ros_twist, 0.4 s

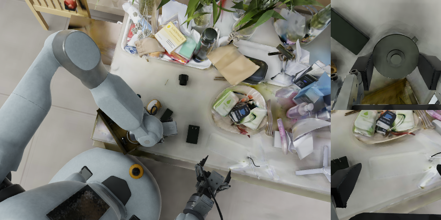R 412 -216 140, 79 12 -59, 16 -99 2, 98. L 348 29 27, 10 -8 -99, -64 -77 0, 54. Camera 324 -27 1220, 9 9 -99, 69 -73 -1

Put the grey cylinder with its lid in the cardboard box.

right_twist: {linear: {x: 0.000, y: 0.000, z: 0.000}, angular: {x: 0.00, y: 0.00, z: 0.00}}
right_gripper: {position: 0.098}
left_twist: {linear: {x: 0.000, y: -0.002, z: 0.033}, angular: {x: -0.01, y: 0.00, z: -0.01}}
left_gripper: {position: 0.013}
